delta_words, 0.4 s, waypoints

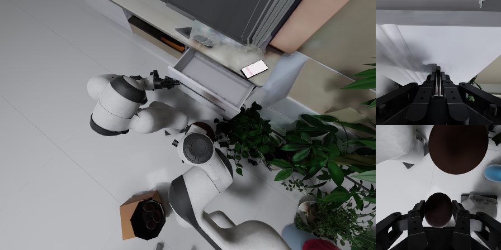R -7 588 16, -10 99 2, 89 10 -44, 43. L -69 724 480, 100 3 7, 3 -100 3, 8. Camera 825, 1 97 23, 100 -1 0

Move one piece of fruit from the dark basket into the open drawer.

R right 103 up 36 away 150 cw 41 tipright 2 open 1 L right 2 down 1 near 5 cw 1 close 8
